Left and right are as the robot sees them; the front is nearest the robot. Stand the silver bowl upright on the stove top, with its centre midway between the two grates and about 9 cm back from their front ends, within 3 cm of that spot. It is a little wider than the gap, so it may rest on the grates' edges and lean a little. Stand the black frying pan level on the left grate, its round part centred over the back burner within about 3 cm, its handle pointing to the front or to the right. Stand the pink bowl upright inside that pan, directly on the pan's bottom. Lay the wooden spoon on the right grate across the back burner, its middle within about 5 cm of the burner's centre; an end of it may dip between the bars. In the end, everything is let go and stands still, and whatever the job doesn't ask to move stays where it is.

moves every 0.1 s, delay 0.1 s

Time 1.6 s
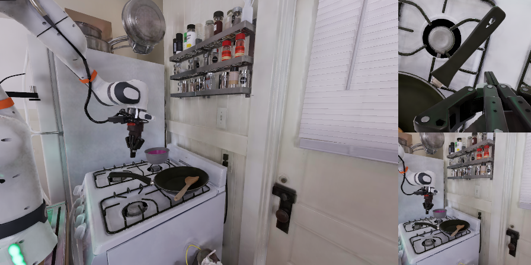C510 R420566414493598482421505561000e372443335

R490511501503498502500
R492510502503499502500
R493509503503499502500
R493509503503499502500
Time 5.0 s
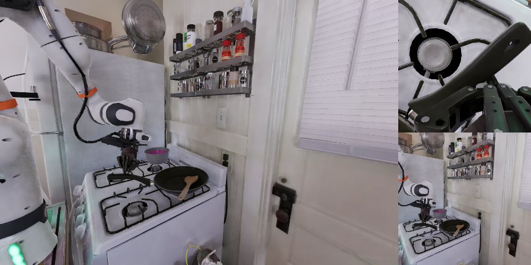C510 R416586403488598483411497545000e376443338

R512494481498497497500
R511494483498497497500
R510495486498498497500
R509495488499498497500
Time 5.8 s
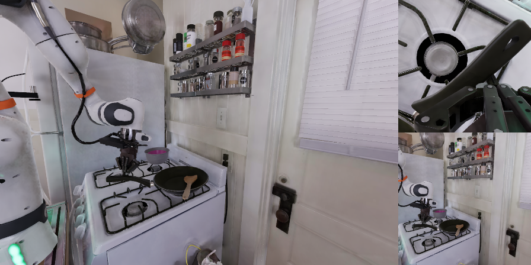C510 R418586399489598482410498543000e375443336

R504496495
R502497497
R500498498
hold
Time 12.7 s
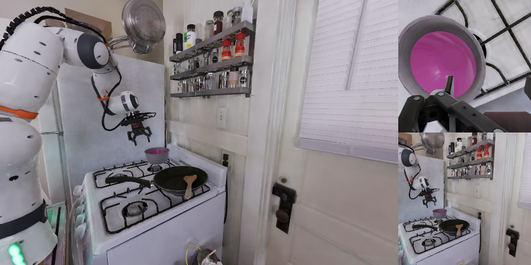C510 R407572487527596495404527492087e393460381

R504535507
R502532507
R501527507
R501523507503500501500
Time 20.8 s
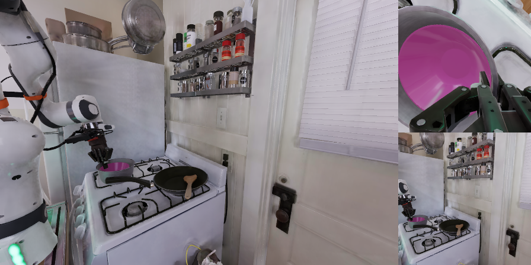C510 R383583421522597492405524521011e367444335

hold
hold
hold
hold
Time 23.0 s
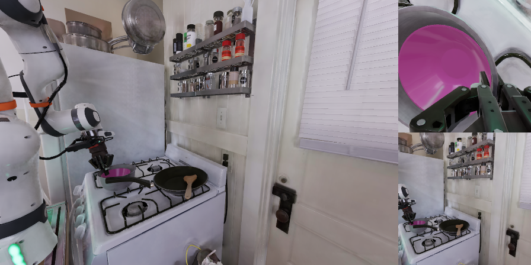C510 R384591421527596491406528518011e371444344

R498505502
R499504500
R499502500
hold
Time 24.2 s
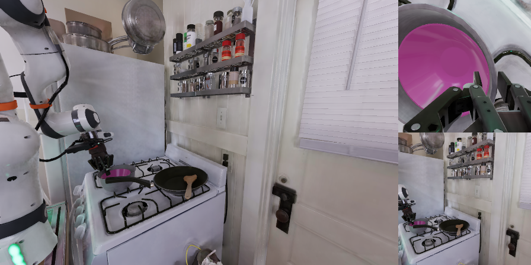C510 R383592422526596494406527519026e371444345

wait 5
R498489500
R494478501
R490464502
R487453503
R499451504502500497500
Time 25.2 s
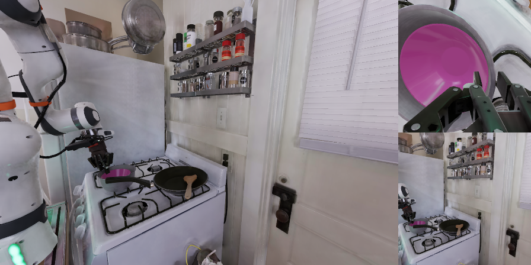C510 R382587422526596491406527519026e369444341

R512454505502500495500
R527465505501501494500
R536475505499501493500
R543485506499501492500
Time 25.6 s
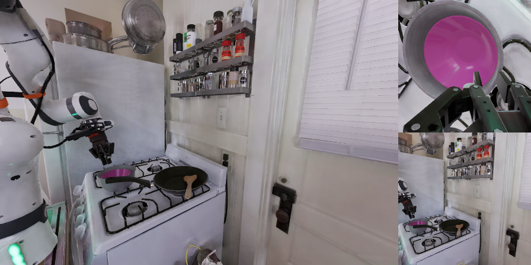C510 R386577424530595492407531519026e366444334

R547491508498501491500
R548495508498502491500
R547498510498502491500
R546501511498503491500
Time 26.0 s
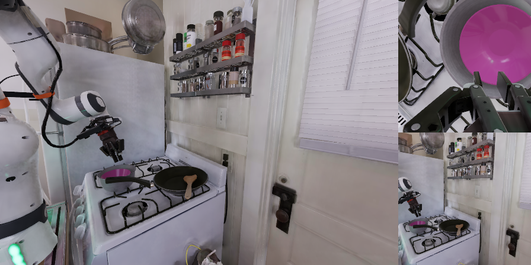C510 R401574425539592490410540519026e366444335

R545502511498503491500
R544503511498503491500
R544504510498503492500
R544505509499503492500
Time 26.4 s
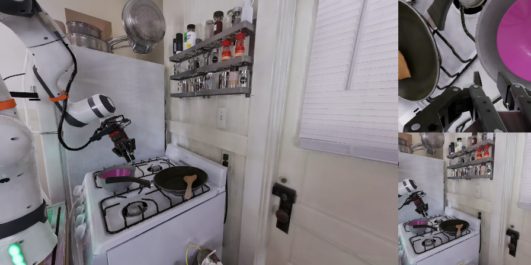C510 R417574427549586487416550519026e371444342

R542505507499503492500
R530505506500503494500
R525505505500502494500
R521504505500502495500
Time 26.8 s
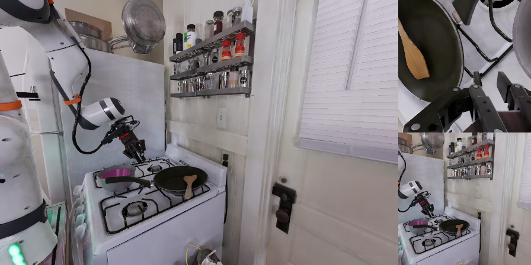C510 R429576427554583485420556520026e377444347

R520503504500501495500
R518503504500501495500
R512502504501501497500
R510502504501501497500
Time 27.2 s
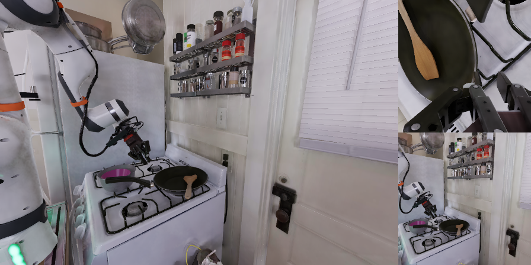C510 R435577427557580484422560520026e380445350

R508501504501501497500
R508501503501501497500
R508502503501501497500
R509502503
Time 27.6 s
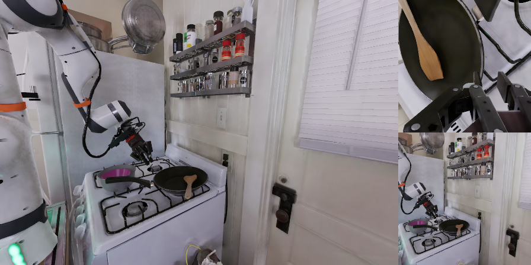C510 R438577426559579483424561520026e382445351

R509502503501501498500
R506501503
R503501504
R500500505
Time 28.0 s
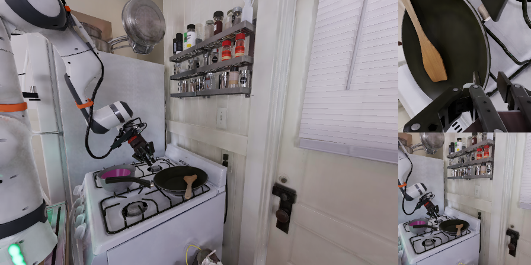C510 R441577426560578482424562520026e383445352

R499500505
R499500504
R499500504
R498500504
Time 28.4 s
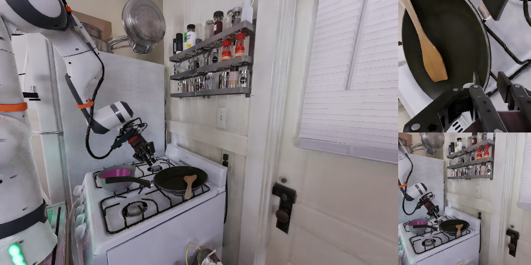C510 R441577426560578483424562520026e383445352

R498500503
R498500502
R498500501
hold
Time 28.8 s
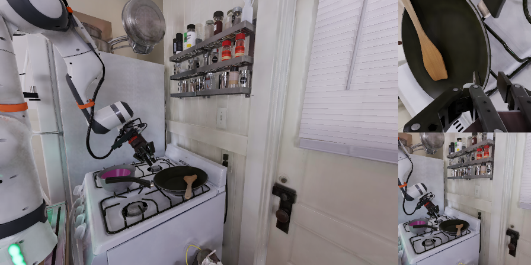C510 R441578427560578483425562521026e383445352

hold
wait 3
R504509499
R508519497
R514529496
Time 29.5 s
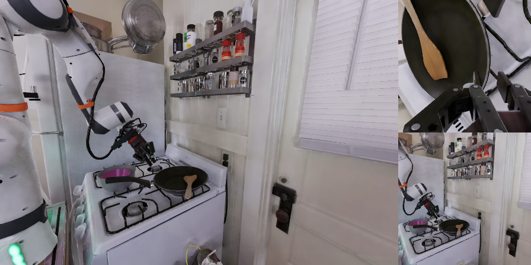C510 R441578427561577484425563520026e385446354

R517534494
R515529496
R513526498
R512522501
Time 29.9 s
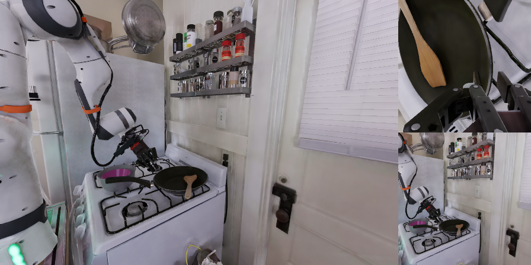C510 R446586424562576482426565520026e390448358

R511519501
R509517501502500503500
R507515500502500503500
R506514501502500503500
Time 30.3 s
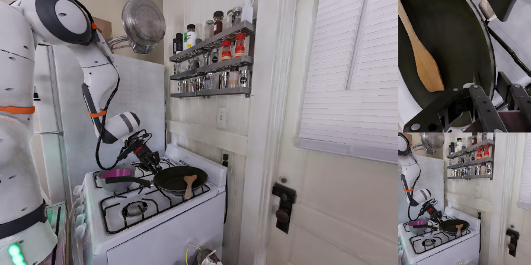C510 R449590424562576482427565520026e394449360

R506513501502500503500
R506512500502499503500
R506512500502499503500
R504511500502500503500
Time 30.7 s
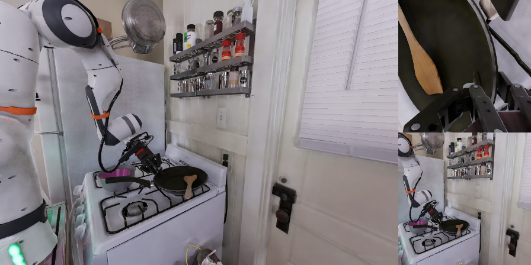C510 R451592424563576482427565520026e397451362

R502509500502500503500
R501507501502500503500
R500506501502499503500
R500505501502499503500
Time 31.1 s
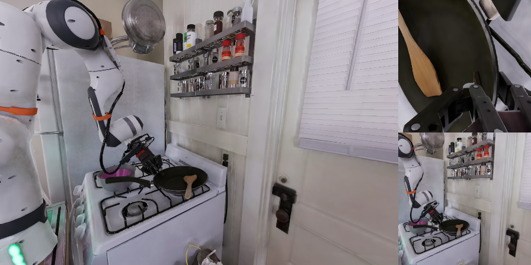C510 R451594424562576481427565520026e398451363

R500504501502500503500
R500504500502500503500
R500503500
R499502499
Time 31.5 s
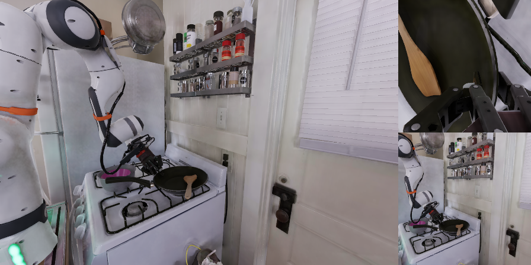C510 R452594424561577483426564521026e398451363

R499501499
hold
hold
hold
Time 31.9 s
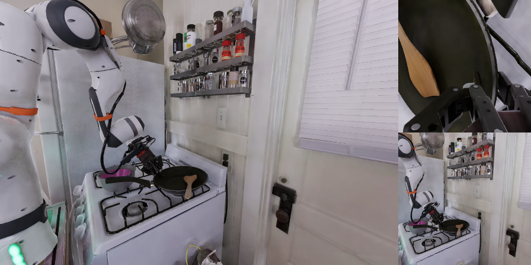C510 R451595424560578483425563522026e399451363

hold
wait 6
R500499500500500500473
R500499500500500500473
R500499500500500500477
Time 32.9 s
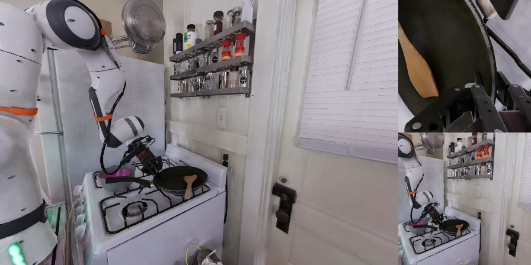C510 R451595424560578483425563521014e399451363

R500499500500500500485
R500499500500500500495
R500499500500500500495
R500499500500500500495
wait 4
R498490500
R496481500
R491469503
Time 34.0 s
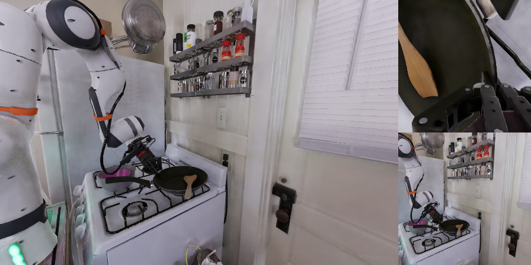C510 R451595424560578483424562520005e398451362

R487457505
R481455513500498498495
R477455519500495496495
R474464525500493496494
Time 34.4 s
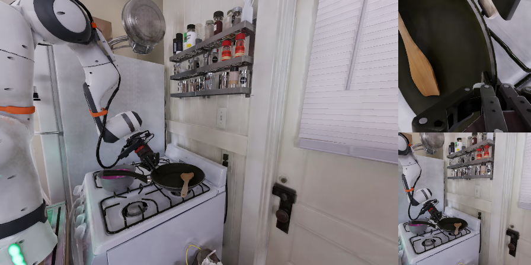C510 R446588428558580485422559520006e393449359

R472473528499492496494
R472480530499492496494
R473484532499492496494
R475484536499492496494
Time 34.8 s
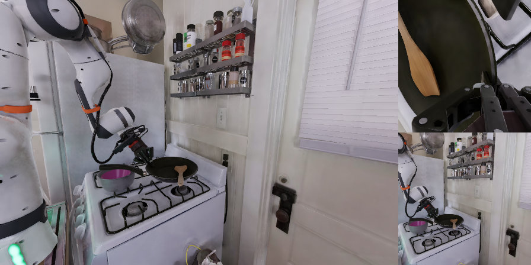C510 R435585436559581492420559513006e389448358

R476485539498492496494
R476487540498492496494
R476489541498492496494
R475490542498493496494
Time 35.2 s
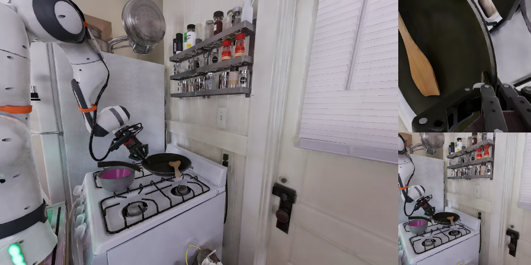C510 R427584444559581498419559506006e388448360

R476490543498492496494
R476490544499492496494
R476490544499492496494
R476489544499492495494
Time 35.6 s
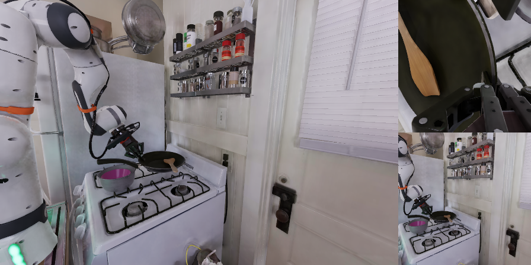C510 R417584455557582504418557498006e389450366

R477489545499491495494
R477489546500491495494
R477490546500491495494
R477493546500492494494
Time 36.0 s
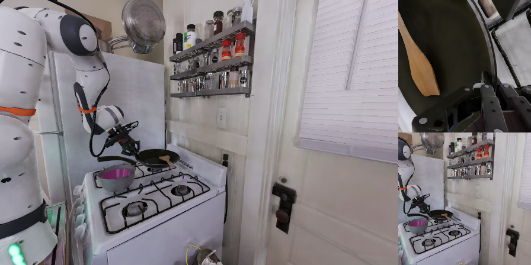C510 R409584464556582509418557491006e390453370

R479496544500493494494
R485496536500495495494
R490499533500497495494
R494499529500499495494
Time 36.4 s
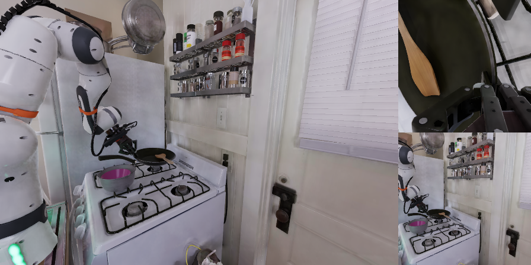C510 R401586473555582514419557485006e391456376

R496498527500500494494
R496498526500501494494
R497496523501501494494
R499495521501501494494
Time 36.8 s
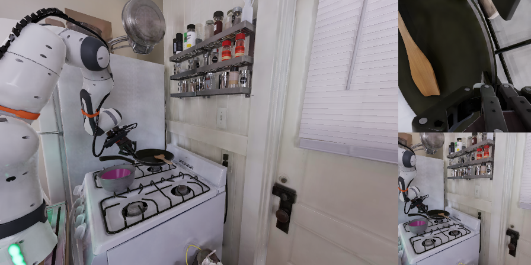C510 R398589478555583514419556483006e392460381

R500494519501501494494
R502494518501502494494
R502494518502502494494
R501495518502502494494
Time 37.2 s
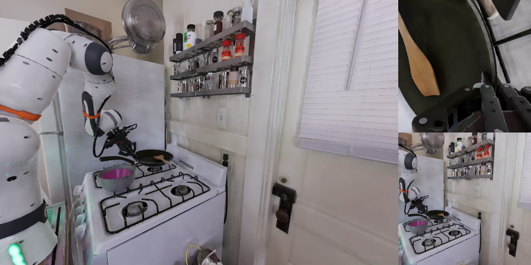C510 R397590480555583513419556482006e392462383

R502494515502502494494
R502494513502502494494
R502493511502502495494
R503492511502502495494
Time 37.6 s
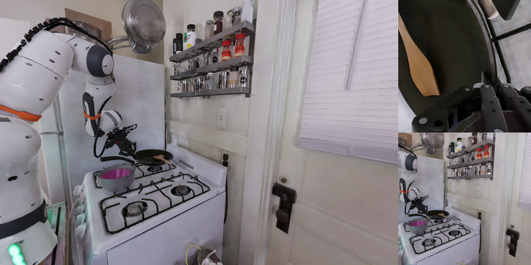C510 R396591482555582514420557482006e393463385

R503492510502502495494
R503492510502502495494
R503492509501502495494
R503494506501501496494
